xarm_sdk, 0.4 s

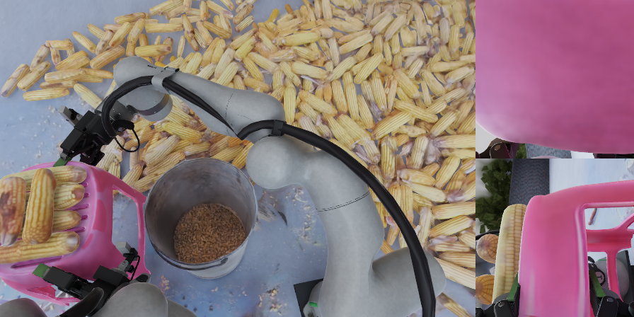R 405 318 435, -77 63 -9, 13 2 -99, 65. L 163 333 426, 51 85 -8, -12 -2 -99, 67. Camera -15 -39 1099, 49 -9 -86, -19 -98 0
right.set_servo_cartesian([405.0, 318.0, 435.0, -95.3, -5.6, 51.1])
right.set_gripper_position(647)
left.set_servo_cartesian([163.1, 332.9, 426.3, -94.5, 5.2, -31.5])
left.set_gripper_position(665)

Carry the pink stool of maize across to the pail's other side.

right.set_servo_cartesian([404.5, 317.7, 414.7, -94.8, -4.6, 50.4])
right.set_gripper_position(255)
left.set_servo_cartesian([158.8, 320.5, 416.4, -94.2, 6.3, -32.9])
left.set_gripper_position(259)
